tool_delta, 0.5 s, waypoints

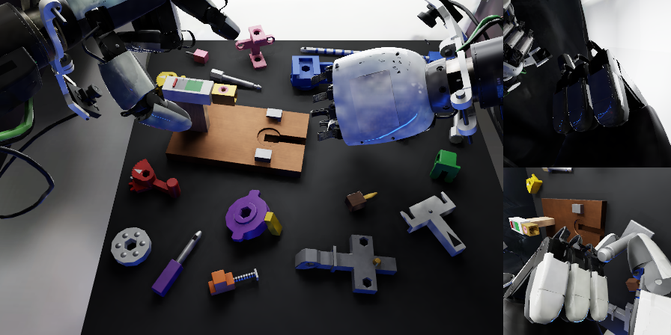R 129 399 345, 0 99 12, 100 0 -3, 10, tips 40 89 65, 43 53 70, 23 74 5, 38 72 -9, 49 71 -26. L -62 310 333, 88 35 -31, 41 -25 88, 94, tips 27 -133 76, 28 -11 81, 17 -76 7, 31 -76 -4, 42 -80 -24. Camera 463, -2 83 56, 100 3 0

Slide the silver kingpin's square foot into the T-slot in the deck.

R496481513503502479490t500500500 L501497498506515516500
